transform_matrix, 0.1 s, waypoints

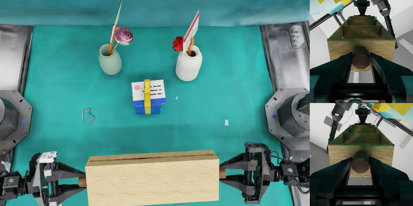R -173 -183 137, 5 99 -12, -86 -2 -51, 26. L -187 172 140, 10 -99 -12, 86 3 51, 26. Camera -222 0 827, 33 -2 -94, -1 -100 2
right matrix: 0.503 -0.863 0.049 -0.173 -0.127 -0.018 0.992 -0.183 -0.855 -0.505 -0.118 0.137; gripper: 0.026
left matrix: 0.497 0.862 0.102 -0.187 0.155 0.028 -0.988 0.172 -0.854 0.507 -0.119 0.140; gripper: 0.026

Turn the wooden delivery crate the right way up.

right matrix: 0.783 -0.622 -0.013 -0.160 0.006 -0.014 1.000 -0.183 -0.622 -0.783 -0.007 0.140; gripper: 0.013
left matrix: 0.787 0.615 0.040 -0.170 0.039 0.015 -0.999 0.174 -0.615 0.788 -0.013 0.139; gripper: 0.013
